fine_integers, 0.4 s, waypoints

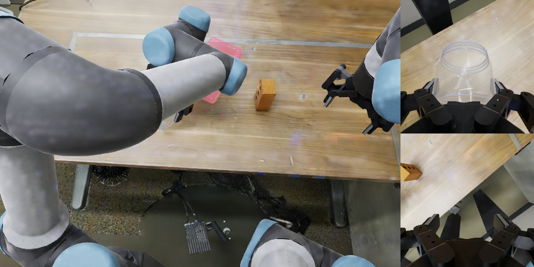R 323 -249 302, -5 1 -100, -66 -75 3, 85. L 449 156 58, -40 28 -87, 58 82 0, 82. Camera -11 48 896, 42 0 -91, 4 -100 2
32343,-24894,30207,29271,-11142,-829,8495,44907,15646,5762,-7986,-25191,-2071,8151

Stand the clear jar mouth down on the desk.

32343,-24895,30206,29271,-11142,-829,8494,45038,15473,7385,-9253,-29226,-386,4163
